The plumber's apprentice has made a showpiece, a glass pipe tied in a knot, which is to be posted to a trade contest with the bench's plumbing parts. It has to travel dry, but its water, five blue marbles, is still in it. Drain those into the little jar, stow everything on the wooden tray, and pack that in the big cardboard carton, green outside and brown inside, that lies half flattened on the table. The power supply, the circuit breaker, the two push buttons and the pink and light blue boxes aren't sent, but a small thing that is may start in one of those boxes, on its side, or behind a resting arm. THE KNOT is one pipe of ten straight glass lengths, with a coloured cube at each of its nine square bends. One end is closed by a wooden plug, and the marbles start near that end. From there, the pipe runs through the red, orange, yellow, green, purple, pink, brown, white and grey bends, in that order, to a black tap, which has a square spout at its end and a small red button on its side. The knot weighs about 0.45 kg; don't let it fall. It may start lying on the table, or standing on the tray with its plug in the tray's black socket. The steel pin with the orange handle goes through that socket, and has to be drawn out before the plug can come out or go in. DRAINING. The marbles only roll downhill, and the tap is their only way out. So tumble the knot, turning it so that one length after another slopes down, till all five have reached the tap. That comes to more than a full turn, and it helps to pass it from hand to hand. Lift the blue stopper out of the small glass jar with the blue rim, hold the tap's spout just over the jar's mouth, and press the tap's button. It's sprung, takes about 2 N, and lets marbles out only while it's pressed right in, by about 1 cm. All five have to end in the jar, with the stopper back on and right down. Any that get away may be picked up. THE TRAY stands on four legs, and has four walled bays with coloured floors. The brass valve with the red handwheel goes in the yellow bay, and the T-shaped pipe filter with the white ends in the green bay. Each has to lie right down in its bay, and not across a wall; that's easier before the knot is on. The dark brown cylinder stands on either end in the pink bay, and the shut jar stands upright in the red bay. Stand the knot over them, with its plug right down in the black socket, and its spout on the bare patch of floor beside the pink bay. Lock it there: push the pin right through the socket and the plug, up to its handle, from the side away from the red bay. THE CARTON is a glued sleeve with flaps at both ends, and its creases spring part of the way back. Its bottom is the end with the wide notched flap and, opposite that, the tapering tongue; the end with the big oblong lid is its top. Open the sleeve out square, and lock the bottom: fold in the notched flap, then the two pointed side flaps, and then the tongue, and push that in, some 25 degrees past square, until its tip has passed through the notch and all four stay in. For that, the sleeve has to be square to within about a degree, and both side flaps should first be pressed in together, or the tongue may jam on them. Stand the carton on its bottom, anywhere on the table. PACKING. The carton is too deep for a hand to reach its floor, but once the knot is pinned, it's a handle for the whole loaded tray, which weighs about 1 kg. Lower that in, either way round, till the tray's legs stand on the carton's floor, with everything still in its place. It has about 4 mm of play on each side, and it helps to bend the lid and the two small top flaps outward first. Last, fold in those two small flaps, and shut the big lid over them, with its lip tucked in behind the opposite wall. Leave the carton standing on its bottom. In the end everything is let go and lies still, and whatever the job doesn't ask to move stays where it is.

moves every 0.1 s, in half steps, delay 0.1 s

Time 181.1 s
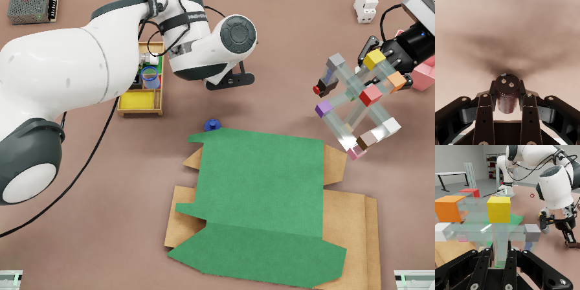C567 R574659352420544459454499589024e618551290 L505703408492585552402503480030e425602300

L464330499489474464490
L460364495491480472490
L456368487489478470490
L458370481489476466490
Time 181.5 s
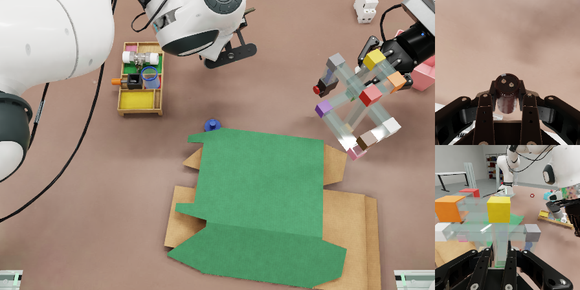C567 R574659352420544459454499589024e618551290 L503684410501587549406517470030e420589300

L462358481487472458490
L458346483487470456490
L452338483487468454490
L434354483485468456490
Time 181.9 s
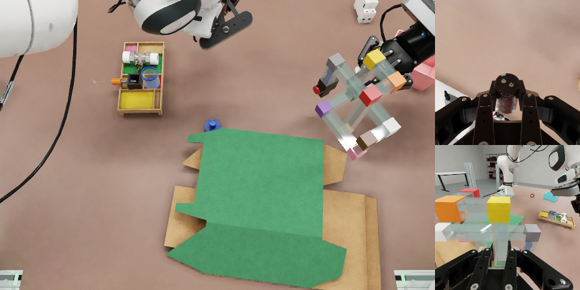C567 R574659352420544459454499589024e618551290 L501668410514589544417535456030e412577300

L420372480485468456490
L400408478483470460490
L386434478483472462490
L396456476485478470490
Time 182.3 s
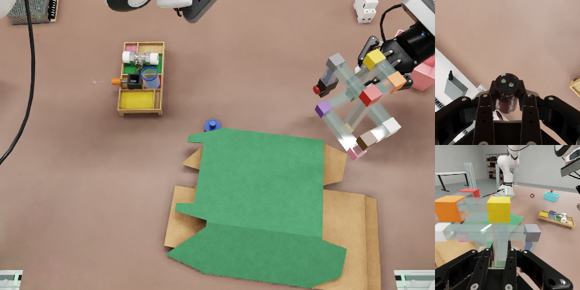C567 R574659352420544459454499589024e618551290 L492655411527588540435547441030e401566298

L396464476487482474490
L396468476487484474490
L402466478489486476490
L396464480487486476490
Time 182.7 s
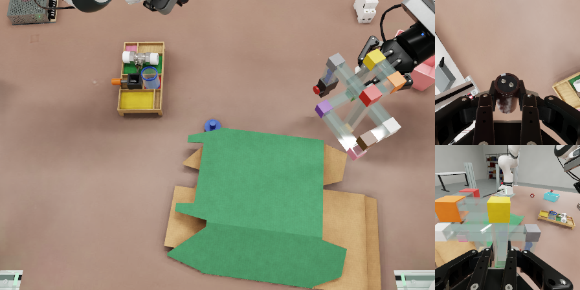C567 R574659352420544459454499589024e618551290 L479655410536586536450550430030e391560297

L390464480487486476490
L398462480486486478490
L396472480484486478490
L396480480483484476490
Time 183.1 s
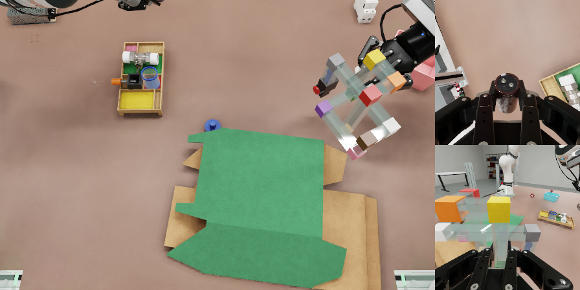C567 R574659352420544459454499589024e618551290 L465655411545584531464549421030e381557297

L416482478486488480490
L424504478482488480490
L434522479478486478490
L452518479482490482490e448500503
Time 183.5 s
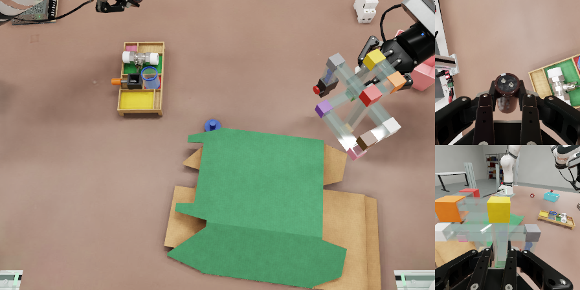C567 R574659352420544459454499589024e618551290 L454658410553580527478544413030e372557298

L464536485482490480490e448516519
L472550491482490478490
L478554496482490478490
L482562498484492480490
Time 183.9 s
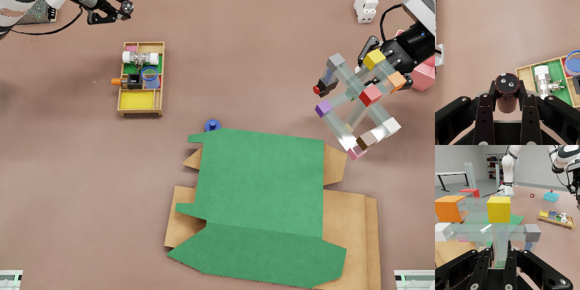C567 R574659352420544459454499589024e618551290 L448667408559578522489534407030e365560302

L486560502488492480490
L490544508492494482490
L496532512496496486490
L498520516500498490490
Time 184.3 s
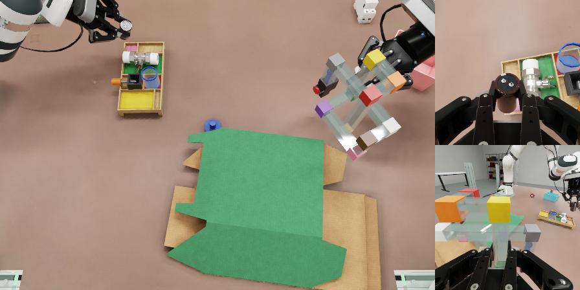C567 R574659352420544459454499589024e618551290 L446680406564575518496526404030e361567307

L502510518504498492490
L504502518506500494490
L502494516506500494490
L502490516506502496490
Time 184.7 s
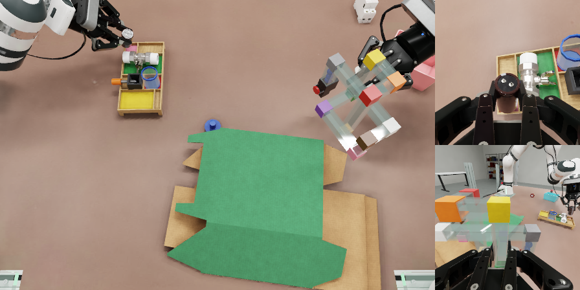C567 R574659352420544459454499589024e618551290 L445686406565574517498524403030e359571310

L502488516508502496490
L500488516508502496490
L500490516508502496490
L502490516508502496490
